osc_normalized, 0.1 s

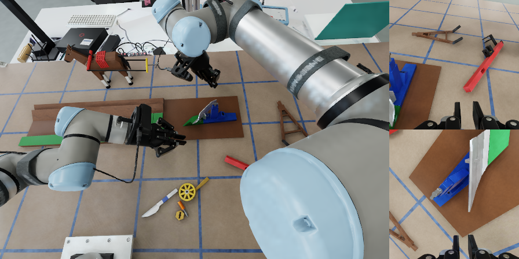R 652 -73 170, -7 -44 -89, 65 66 -38, 14. L 413 50 184, 2 -83 -56, -99 -10 11, 19. Camera 219 -14 696, 41 3 -91, -2 -100 -5

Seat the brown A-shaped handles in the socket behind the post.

[0.019, -0.124, -0.035, 0.050, -0.035, -0.134, 0.68, 0.000, 0.000, 0.000, 0.000, 0.000, 0.000, 0.58]
